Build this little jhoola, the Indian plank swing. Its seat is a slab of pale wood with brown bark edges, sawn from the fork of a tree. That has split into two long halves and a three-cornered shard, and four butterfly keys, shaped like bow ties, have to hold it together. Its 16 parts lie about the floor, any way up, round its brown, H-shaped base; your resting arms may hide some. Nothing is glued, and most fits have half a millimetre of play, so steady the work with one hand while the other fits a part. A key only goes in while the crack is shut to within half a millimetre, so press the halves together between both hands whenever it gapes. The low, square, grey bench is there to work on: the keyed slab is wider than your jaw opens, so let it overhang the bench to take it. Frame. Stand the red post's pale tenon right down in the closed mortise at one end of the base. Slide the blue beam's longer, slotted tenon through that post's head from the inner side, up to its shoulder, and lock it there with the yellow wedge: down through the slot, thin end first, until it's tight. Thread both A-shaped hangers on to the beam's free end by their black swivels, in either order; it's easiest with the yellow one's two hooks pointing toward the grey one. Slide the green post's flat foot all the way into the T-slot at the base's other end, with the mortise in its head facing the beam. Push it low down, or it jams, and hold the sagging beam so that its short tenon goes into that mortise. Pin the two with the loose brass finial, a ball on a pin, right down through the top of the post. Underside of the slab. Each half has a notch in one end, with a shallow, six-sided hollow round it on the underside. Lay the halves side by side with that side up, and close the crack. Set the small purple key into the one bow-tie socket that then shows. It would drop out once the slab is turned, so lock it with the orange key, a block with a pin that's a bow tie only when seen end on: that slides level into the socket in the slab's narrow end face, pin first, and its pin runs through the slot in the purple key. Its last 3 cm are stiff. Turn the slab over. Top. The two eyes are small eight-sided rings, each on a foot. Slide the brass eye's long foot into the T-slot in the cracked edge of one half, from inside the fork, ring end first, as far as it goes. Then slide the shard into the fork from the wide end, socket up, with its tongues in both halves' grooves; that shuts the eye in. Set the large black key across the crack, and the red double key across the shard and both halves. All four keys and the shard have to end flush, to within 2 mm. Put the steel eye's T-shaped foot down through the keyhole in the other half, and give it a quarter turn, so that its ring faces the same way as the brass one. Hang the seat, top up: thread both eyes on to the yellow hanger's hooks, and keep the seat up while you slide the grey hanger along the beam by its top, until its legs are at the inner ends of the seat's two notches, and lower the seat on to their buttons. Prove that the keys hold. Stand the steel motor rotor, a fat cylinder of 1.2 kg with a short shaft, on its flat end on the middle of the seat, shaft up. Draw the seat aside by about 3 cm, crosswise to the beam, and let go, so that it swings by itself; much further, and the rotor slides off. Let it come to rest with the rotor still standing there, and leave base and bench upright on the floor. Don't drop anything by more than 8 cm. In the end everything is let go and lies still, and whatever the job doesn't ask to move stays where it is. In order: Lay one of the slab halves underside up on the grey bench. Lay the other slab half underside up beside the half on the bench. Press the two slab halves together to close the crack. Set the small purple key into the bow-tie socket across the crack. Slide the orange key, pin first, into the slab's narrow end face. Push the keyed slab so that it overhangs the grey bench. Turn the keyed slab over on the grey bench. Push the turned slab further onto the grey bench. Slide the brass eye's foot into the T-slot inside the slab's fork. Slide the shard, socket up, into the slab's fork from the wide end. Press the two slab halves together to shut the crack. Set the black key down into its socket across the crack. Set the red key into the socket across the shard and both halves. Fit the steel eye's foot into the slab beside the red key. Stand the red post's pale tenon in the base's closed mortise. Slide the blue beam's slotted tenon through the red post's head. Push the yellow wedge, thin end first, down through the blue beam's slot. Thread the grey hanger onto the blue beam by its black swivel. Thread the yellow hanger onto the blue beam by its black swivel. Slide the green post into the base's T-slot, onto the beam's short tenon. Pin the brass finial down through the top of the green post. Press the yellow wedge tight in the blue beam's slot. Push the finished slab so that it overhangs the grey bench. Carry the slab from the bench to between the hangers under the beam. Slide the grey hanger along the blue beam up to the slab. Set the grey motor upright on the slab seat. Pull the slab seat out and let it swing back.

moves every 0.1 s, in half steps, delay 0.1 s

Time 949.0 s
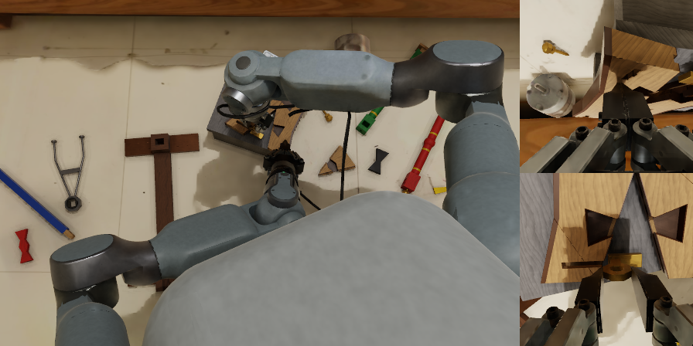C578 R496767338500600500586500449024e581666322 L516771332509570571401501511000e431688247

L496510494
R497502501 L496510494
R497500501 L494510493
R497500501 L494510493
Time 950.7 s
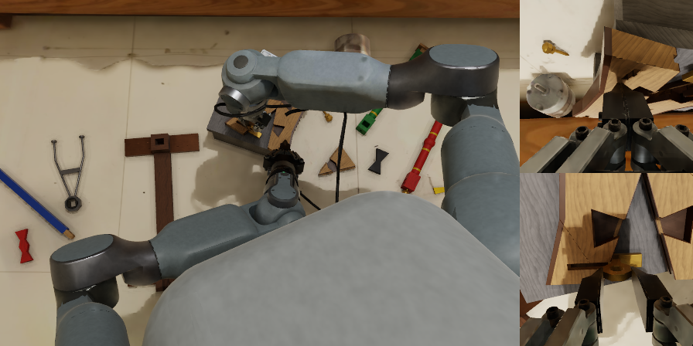C578 R495768339500600500586500449024e580668321 L516771332509570571401501511000e431688247

R500498504 L496510494
R499500504 L494510493
R497500501 L494510493
L494510493
R496498500 L494510493
R497498503 L496510494
R497498503 L496510494
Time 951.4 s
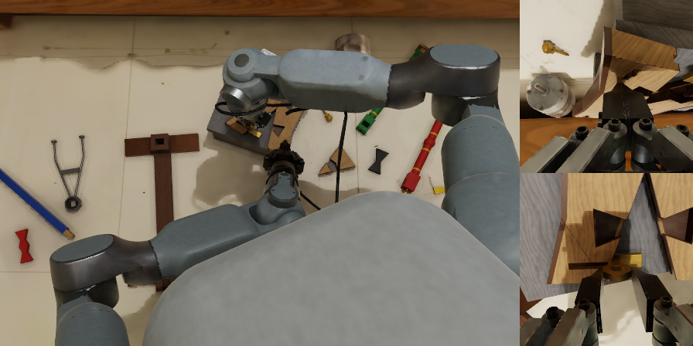C578 R495768339499600499586500449024e580668321 L516771332509570571401501511000e431688247

R499500504 L494510493
R500500506 L494510493
R499500504 L494510493
R500500500 L494510493
L496510494
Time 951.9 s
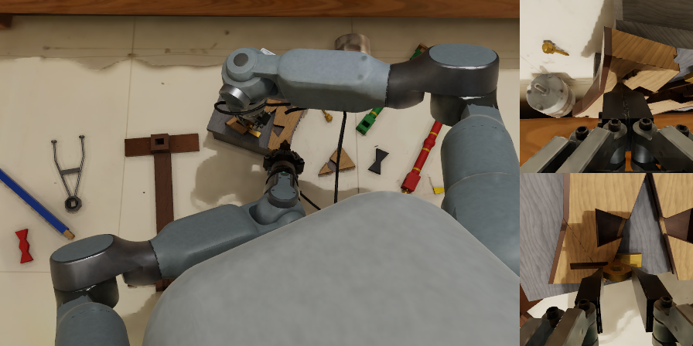C578 R494768339499600499586500449024e580668321 L516771332509570571401501511000e431688247

L496510494
L494510493
L494510493
L494510493
R499500497 L494510493
R496500499 L494510493
L494510493
R497500501 L496510494
R499500504 L496510494
R500500504 L494510493
R499500502 L494510493
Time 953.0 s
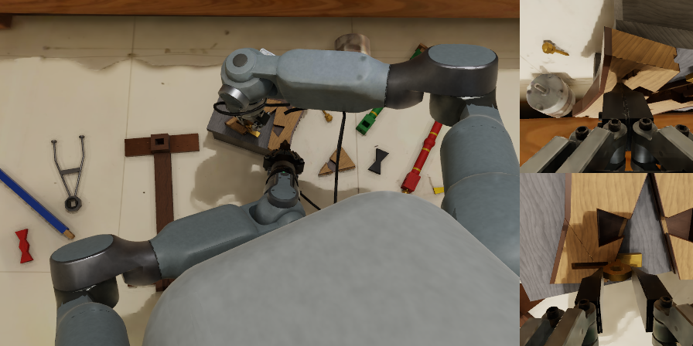C578 R494768339499600500586500449024e579668321 L516771332509570571401501511000e431688247

R500500500 L494510493
L494510493
L496510494
L496510494
L494510493
R500498500 L494510493
R499498502 L494510493
R500498504 L494510493
R499498504 L496510494
R496498500 L496510494
R496498500 L494510493
R494498498 L494510493
R496498500 L494510493
R497498503 L494510493
R499498504 L496510494
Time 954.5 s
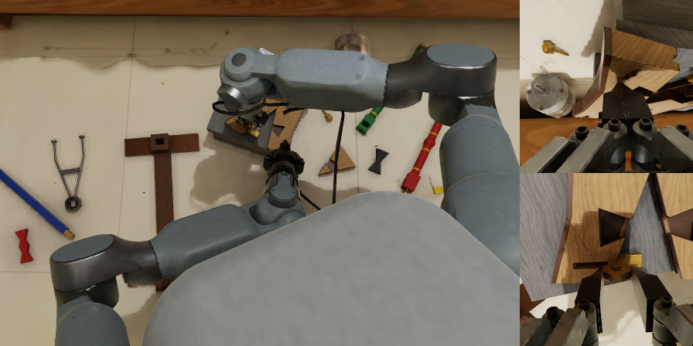C578 R494768339500600500586500449024e579668321 L516771332509570571401501511000e431688247

R500498506 L494510493
R499498504 L494510493
R496498500 L494510493
R494498498 L494510493
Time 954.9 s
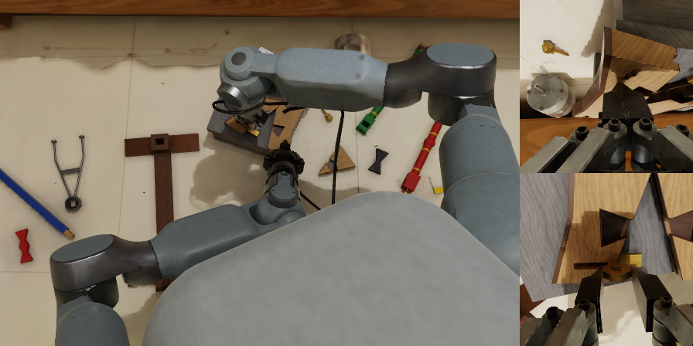C578 R494768340500600500586500449024e579668321 L516771332509570571401501511000e431688247

R495498496 L494510493
R498498499 L496510494
R497498503 L496510494
R499498502 L494510493
Re504506495 L494510493
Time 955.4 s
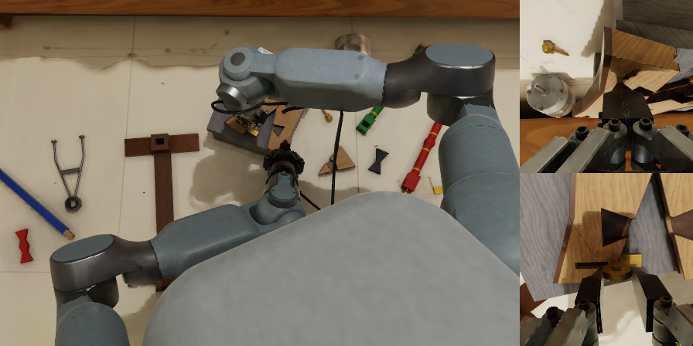C578 R493768340499600500586500449024e579668321 L516771332509570571401501511000e431688247

L494510493
L494510493
L494510493
L496510494
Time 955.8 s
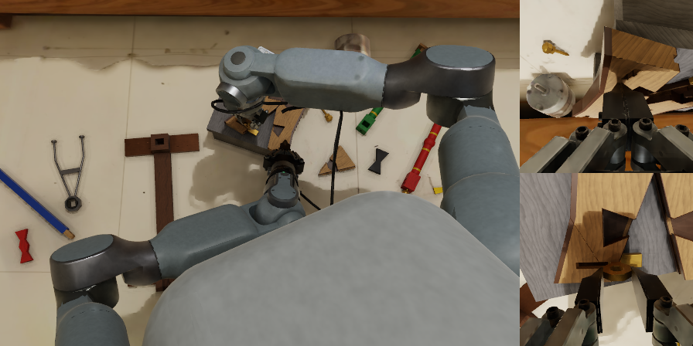C578 R493768340499600500586500449024e579668321 L516771332509570571401501511000e431688247

L496510494
L496510494
L496510494
L496510494
R495500502 L496510494
R489500507501502503490 L496510494
R492500505 L496510494
R489498507 L496510494
R486500508 L496510494
R488500508 L496510494
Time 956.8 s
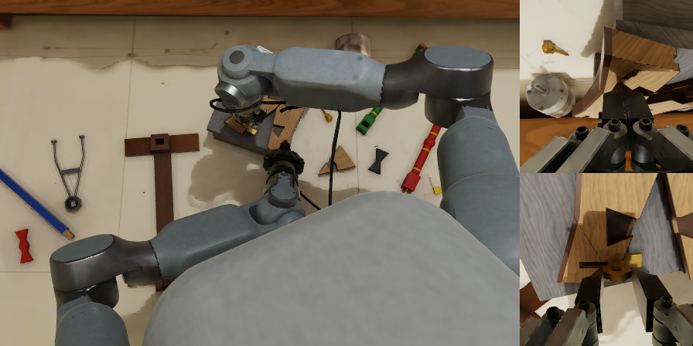C578 R492768341499600500586501449024e578669321 L516771332509570571401501511000e431688247

R488498508 L496510494
R486498510 L496510494
R488498508 L496510494
R488498508 L496510494
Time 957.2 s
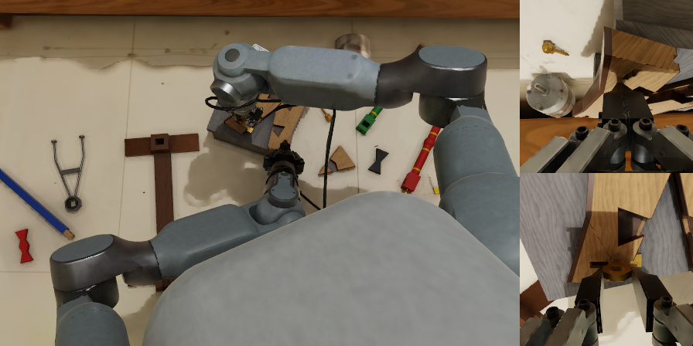C578 R490768342499600500586501449024e576669321 L516771332509570571401501511000e431688247

R486498508 L496510494
R489498507 L496510494
R494498504 L496510494
R495498502 L496510494
